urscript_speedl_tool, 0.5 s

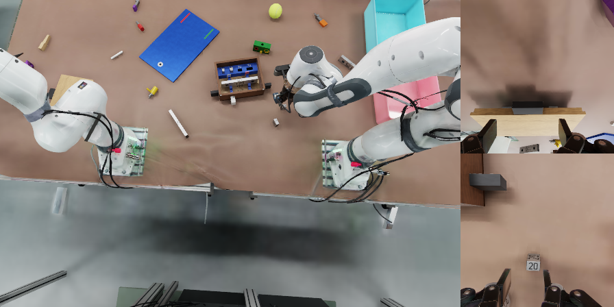R 254 963 448, 0 100 0, 99 0 16, 39. L -882 949 522, 69 71 -14, 19 0 98, 73. Camera 1035, 0 98 22, 100 0 0

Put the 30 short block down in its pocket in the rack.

speedl(in_tool([-0.059, -0.049, -0.008, 0.00, 0.00, -0.26]), a=5) # right
rq_move(141) # right
speedl(in_tool([0.000, 0.000, 0.000, 0.00, 0.00, 0.00]), a=5) # left
rq_move(33) # left
